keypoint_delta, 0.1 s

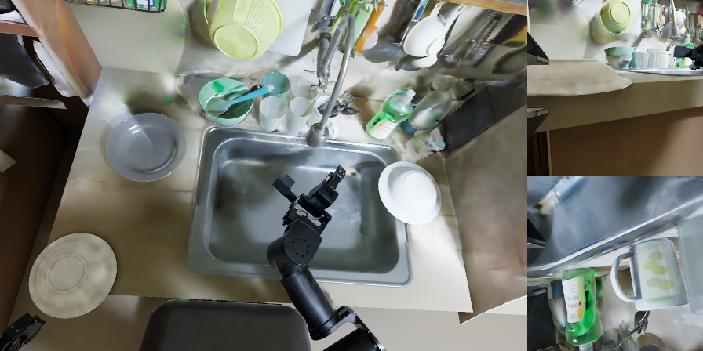R 311 808 344, 58 18 79, 24 -97 5, 39. L -429 835 -43, 54 15 83, -7 99 -13, 41. Camera 847, 11 92 38, 99 -12 0

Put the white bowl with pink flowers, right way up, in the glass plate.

R565521487568498431560487429 L500500500500496500499504499
